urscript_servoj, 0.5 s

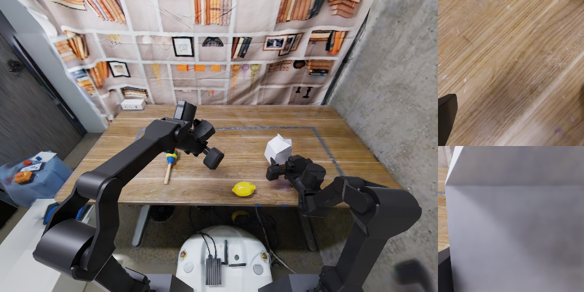R joints -4 114 33 73 -18 -2, 458 -229 92, 96 24 -14, 24 -97 -1, 71. L joints -17 99 85 -40 20 24, 410 63 190, 42 -49 -76, -74 -67 2, 86. Camera -3 30 641, 70 1 -72, 0 -100 -1
servoj([-0.0716, 1.9937, 0.5781, 1.2704, -0.3184, -0.0336]) # right
rq_move(46) # right
servoj([-0.2932, 1.7265, 1.4817, -0.7063, 0.3523, 0.4203]) # left
rq_move(0) # left

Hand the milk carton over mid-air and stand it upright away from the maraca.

servoj([-0.0769, 2.0187, 0.5747, 1.2973, -0.3186, -0.0344]) # right
rq_move(95) # right
servoj([-0.2932, 1.7265, 1.4815, -0.7063, 0.3531, 0.4203]) # left
